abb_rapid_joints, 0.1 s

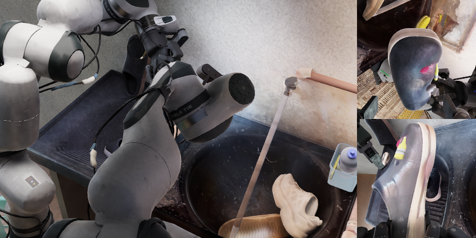R joints -2 -52 17 -157 59 125 -20, 367 -31 280, 35 60 -71, 17 -79 -59, 42. L joints -13 16 17 -94 -52 62 14, 459 51 303, -57 -70 -42, 10 -57 81, 89. Camera -465 -487 1085, 66 37 -65, 49 -87 0
T_ROB_R: MoveAbsJ [-2.2,-51.8,16.9,-157.2,58.5,125.4,-19.9], vmax, fine, tool0;
T_ROB_R: g_MoveTo 41.7;
T_ROB_L: MoveAbsJ [-12.7,15.8,17.3,-94.2,-51.6,62.2,13.8], vmax, fine, tool0;
T_ROB_L: g_MoveTo 89.2;

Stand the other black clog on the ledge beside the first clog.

T_ROB_R: g_MoveTo 2.1;
T_ROB_L: MoveAbsJ [-15.8,10.7,16.3,-102.4,-50.9,68.3,14.0], vmax, fine, tool0;
